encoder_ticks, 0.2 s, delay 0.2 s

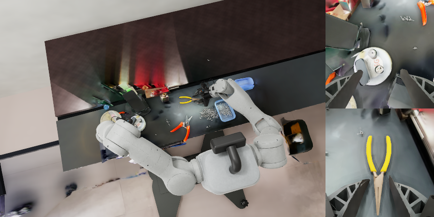R joints -69 -59 56 -89 -13 31 66, 416 -55 15, 12 56 -82, 98 -21 0, 38. L joints 139 55 -61 -100 -83 -35 -26, 323 363 103, 18 -43 -89, -92 -40 0, 70. Camera 47 249 1413, 25 -6 -97, -25 -97 0
1261,1380,2690,1034,1903,2403,2797,38,3625,2674,1350,912,1099,1650,1750,70

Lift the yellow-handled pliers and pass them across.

1262,1379,2690,1040,1903,2397,2797,3,3625,2674,1350,912,1099,1650,1750,70
